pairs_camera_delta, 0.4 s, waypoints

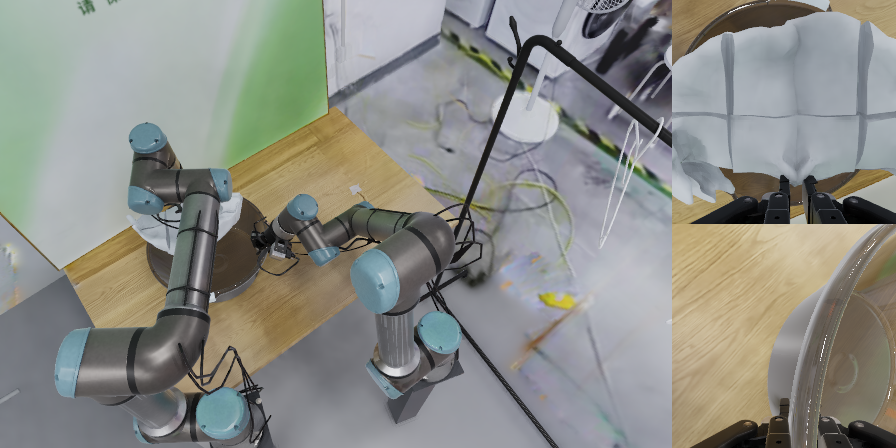R -231 86 1547, -48 43 77, -87 -33 -36, 16. L -423 -70 1376, -2 39 92, -98 19 -11, 14. Camera 1467, 0 -54 -84

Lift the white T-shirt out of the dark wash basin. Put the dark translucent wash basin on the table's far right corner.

R: position x=+0 y=+0 z=+1 rotation rx=-0.4 ry=+0.0 rz=+0.1 grip=-16 | L: position x=-30 y=-54 z=-48 rotation rx=+0.4 ry=-0.2 rz=-0.3 grip=-14
